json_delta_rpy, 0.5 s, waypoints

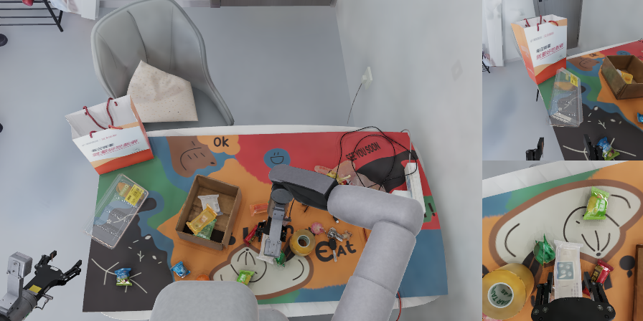R 320 -142 33, -33 9 -94, 25 97 1, 54. L 253 434 167, 74 -29 -60, -38 -92 -2, 70. Camera 47 -30 1237, 42 -2 -91, -4 -100 1

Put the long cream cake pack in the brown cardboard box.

{"right": {"position": {"x": -2.6, "y": -0.2, "z": -4.9}, "rotation": {"roll": -0.1, "pitch": 0.2, "yaw": 0.2}, "grip": 0.62}}
